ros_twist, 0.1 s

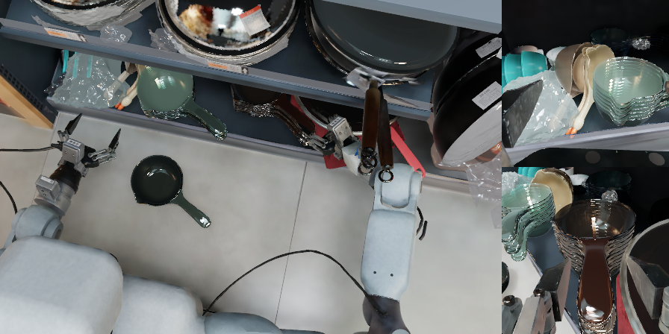R 553 -269 218, 52 74 -43, 82 -57 1, 51. L 427 217 240, 96 -14 -24, -15 -99 -2, 101. Camera 90 -231 1524, 23 5 -97, 22 -98 0

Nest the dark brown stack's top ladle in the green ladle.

right_twist: {linear: {x: 0.033, y: 0.041, z: -0.047}, angular: {x: 0.01, y: 0.07, z: -0.10}}
right_gripper: {position: 0.052}
left_twist: {linear: {x: 0.000, y: 0.000, z: 0.000}, angular: {x: 0.00, y: 0.00, z: 0.00}}
left_gripper: {position: 0.101}
